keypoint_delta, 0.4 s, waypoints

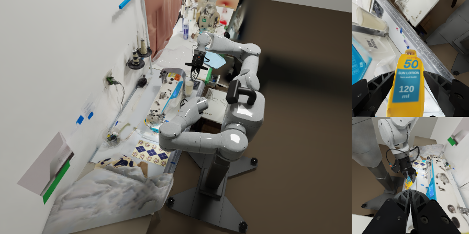R 118 942 980, -23 71 -67, -97 -10 23, 0. L 69 1133 848, -24 87 43, 42 49 -76, 58. Camera 1250, 0 81 59, 100 0 0

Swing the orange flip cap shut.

R500500500 L535519572426467514491511465
